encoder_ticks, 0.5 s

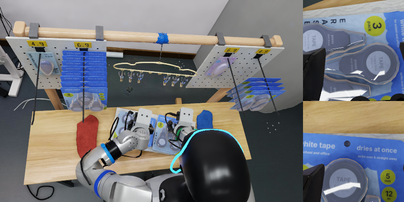R joints -23 -10 16 -16 68 56 -68, 282 -95 88, 60 -11 -79, -15 -99 2, 64. L joints -36 42 -44 -22 -88 38 63, 274 66 103, 63 -14 -77, -22 -98 0, 63. Camera -5 194 939, 41 -19 -89, -4 -98 19
1790,1935,2227,1868,2825,2685,1270,64,1634,2527,1553,1802,1046,2483,2760,63

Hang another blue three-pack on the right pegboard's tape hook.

1735,1982,2212,1940,2878,2723,1217,63,1634,2527,1553,1802,1046,2483,2760,64
